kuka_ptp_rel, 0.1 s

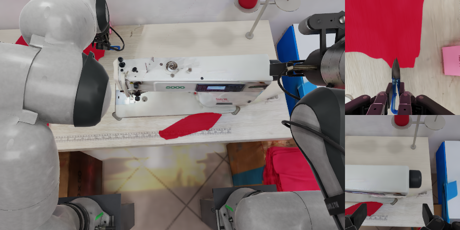R joints -1 -65 -9 -164 -7 127 -6, 344 -332 376, 46 0 -89, 1 -100 1, 89. L joints -31 38 26 -104 -22 137 -76, 647 204 58, 1 1 -100, 99 -12 1, 16. Camera 65 -8 908, 31 -4 -95, -6 -100 2

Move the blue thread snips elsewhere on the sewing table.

L: PTP_REL {A1 -0.09, A2 0.95, A3 -0.15, A4 1.43, A5 -0.07, A6 -0.55, A7 -1.24}
L: GRIP(0.0)
